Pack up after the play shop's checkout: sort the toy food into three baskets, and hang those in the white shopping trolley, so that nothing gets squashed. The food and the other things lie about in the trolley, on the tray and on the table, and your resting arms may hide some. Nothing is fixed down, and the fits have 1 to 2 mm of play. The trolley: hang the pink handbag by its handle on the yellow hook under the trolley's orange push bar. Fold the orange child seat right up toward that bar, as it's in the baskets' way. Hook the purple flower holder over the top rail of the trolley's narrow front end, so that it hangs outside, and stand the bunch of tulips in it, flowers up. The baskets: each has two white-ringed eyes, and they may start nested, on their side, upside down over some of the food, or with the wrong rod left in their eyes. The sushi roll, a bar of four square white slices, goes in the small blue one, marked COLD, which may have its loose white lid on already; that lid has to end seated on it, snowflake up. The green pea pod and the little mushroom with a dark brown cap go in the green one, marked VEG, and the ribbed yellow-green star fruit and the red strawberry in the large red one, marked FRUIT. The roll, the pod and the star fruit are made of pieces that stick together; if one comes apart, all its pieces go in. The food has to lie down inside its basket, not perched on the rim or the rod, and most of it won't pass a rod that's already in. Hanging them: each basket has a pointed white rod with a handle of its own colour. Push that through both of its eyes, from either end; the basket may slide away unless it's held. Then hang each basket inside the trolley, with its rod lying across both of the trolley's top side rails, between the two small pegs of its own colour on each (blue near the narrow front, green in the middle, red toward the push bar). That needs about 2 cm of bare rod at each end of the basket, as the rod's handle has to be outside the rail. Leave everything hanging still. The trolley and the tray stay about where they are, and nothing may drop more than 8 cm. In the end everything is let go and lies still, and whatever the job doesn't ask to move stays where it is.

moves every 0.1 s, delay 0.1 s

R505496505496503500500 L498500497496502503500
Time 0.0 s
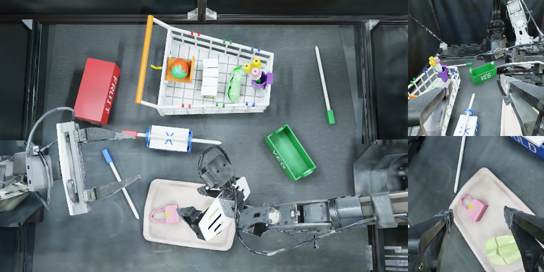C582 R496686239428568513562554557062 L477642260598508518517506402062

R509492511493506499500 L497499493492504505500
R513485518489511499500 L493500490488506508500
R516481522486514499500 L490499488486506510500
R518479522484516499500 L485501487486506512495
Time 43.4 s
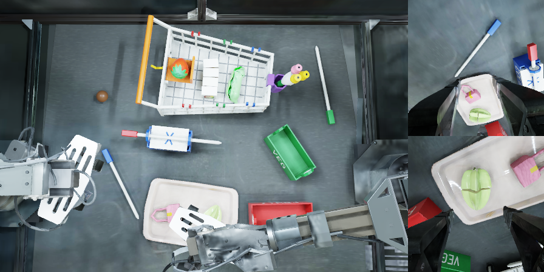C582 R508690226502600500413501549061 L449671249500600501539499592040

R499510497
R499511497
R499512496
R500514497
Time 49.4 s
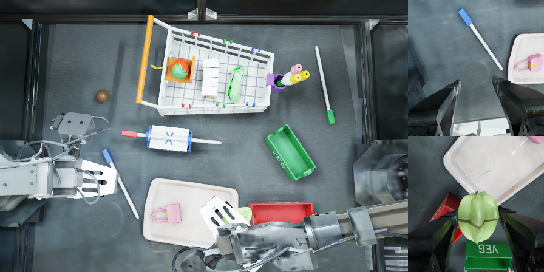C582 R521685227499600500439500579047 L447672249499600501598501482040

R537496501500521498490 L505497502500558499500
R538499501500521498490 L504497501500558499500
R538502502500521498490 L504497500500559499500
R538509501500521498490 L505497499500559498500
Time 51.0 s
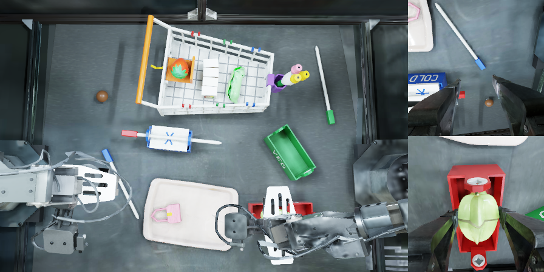C582 R544697228499600500499500600047 L449672250500600502401499515040

R502504500500500498509 L517504489500525497500
R502505500501500498505 L526509485500519496507
R502505501 L531509482501520495507
R502493500 L533510481501522495509
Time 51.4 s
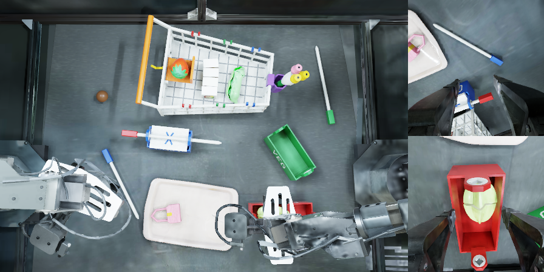C582 R544697228499600500499500600057 L454674247502600502413500549045

R502482500 L533511480501523495506
R502477500 L534512481502523495507
R502479500 L534512481502523495500
R502490499 L533512481502523495505
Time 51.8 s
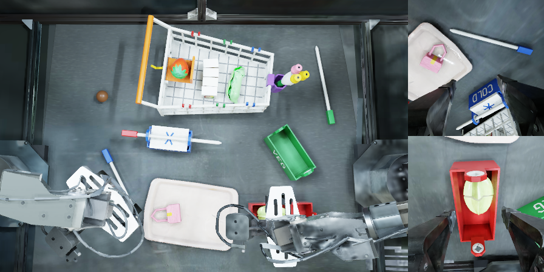C582 R544690228499600500500500600057 L464680241506600503431502572054

R501498499 L533512482501522494500
R501503499 L532513482501522495500
R501505499 L532514483502522495500
R501505499 L530514483502522495500
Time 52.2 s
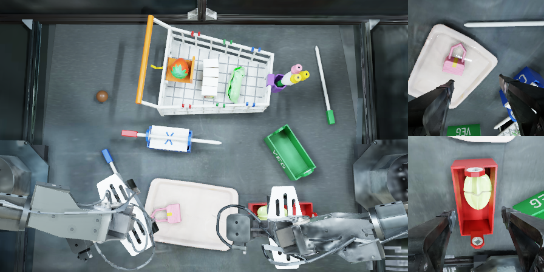C582 R544687228499600500500500600057 L473685236511599503451502587058

R501505499 L527513485502520495500
R501505499 L521509489501515496500
R501505499 L517508491501513496500
R501503500 L514508494501511496500
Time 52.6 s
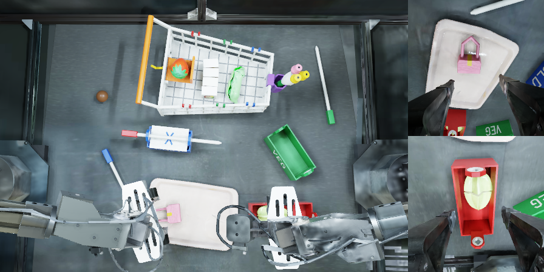C582 R544687228500600500499500600057 L482692231515599503476501597058

L512508495501510496500
L508505496500507497500
L505504497500504498500
L503505499
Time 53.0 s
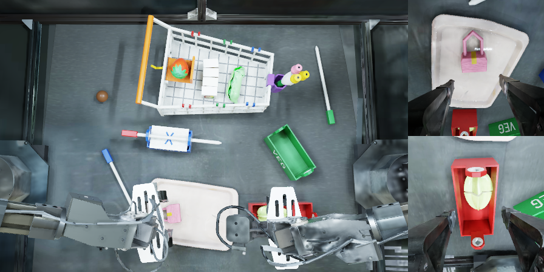C582 R544688228500600500499500600057 L485695230518598503486500599058

L502507499
L500508500500502500500
L500508500
L500505500
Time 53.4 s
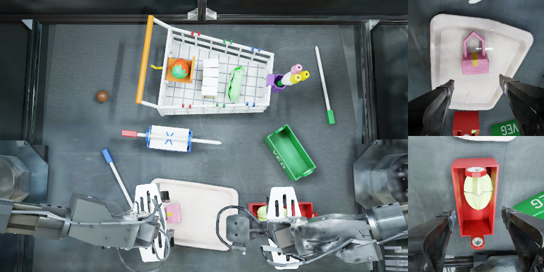C582 R544688228500600500499500600057 L486697230519598502487500599058

L500502500
hold
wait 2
R493496512500500501500
R486493525500501502500
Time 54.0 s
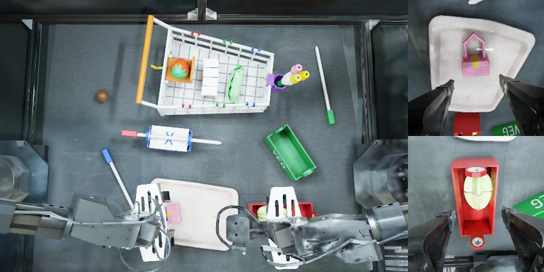C582 R544688228500600500499500600057 L486698230518598502489500599058

R481491536500503503500
R479492541500504502500
R479492540500503502500
R486495527
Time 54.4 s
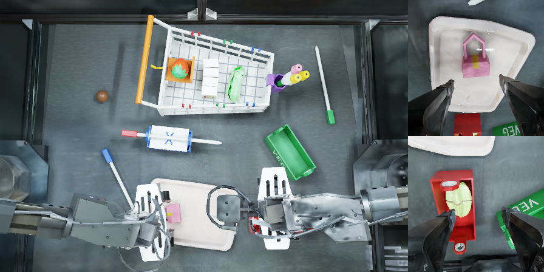C582 R538686239498600501500499600057 L486698230518598502489500599058

R486493527500502502500
R483491530500502503500
R479489537500503503500
R484491529500503502500
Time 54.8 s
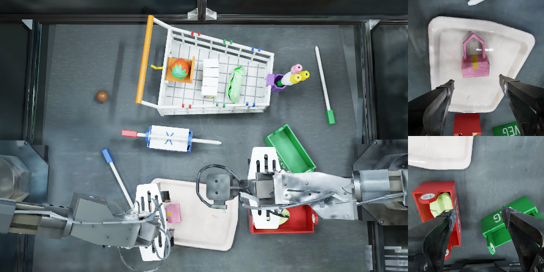C582 R533683249495600501501499600057 L486698230518598502489500599058

R485491528499503502500
R483490530499502503500
R480488537500502504500
R485491530500503503500
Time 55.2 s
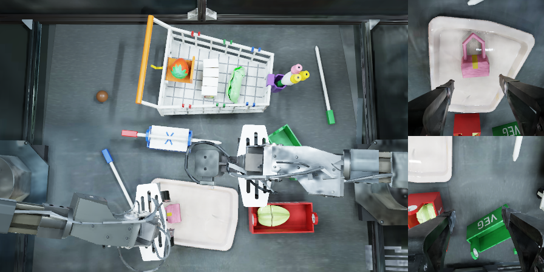C582 R527680259493600501503499600056 L486698230518598502489500599058

R485491529500502503505
R482490531499502503505
R480489537499503504500
R485491531500503503500
